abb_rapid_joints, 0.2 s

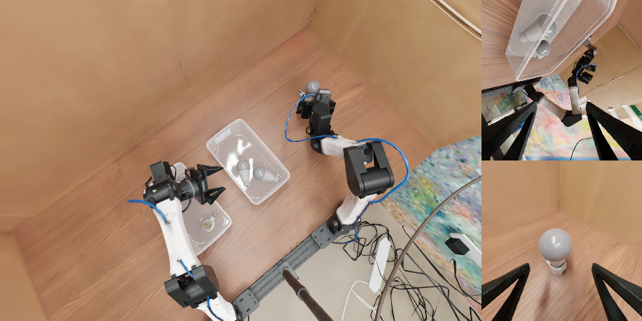R joints -23 113 50 39 19 6, 434 -504 103, 66 -65 -38, -69 -72 2, 92. L joints -13 128 116 -79 65 -50, 381 -3 220, -22 -88 -42, 68 -45 58, 72. Camera 228 24 1026, 20 -14 -97, -61 -79 -1
T_ROB_R: MoveAbsJ [-23.1,112.9,49.9,39.4,18.7,6.4], vmax, fine, tool0;
T_ROB_R: g_MoveTo 92.1;
T_ROB_L: MoveAbsJ [-13.4,127.8,116.2,-79.2,65.5,-49.5], vmax, fine, tool0;
T_ROB_L: g_MoveTo 72.0;

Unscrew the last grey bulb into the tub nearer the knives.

T_ROB_R: MoveAbsJ [-24.0,116.3,56.4,37.6,16.4,5.8], vmax, fine, tool0;
T_ROB_R: g_MoveTo 93.0;
T_ROB_L: g_MoveTo 73.3;
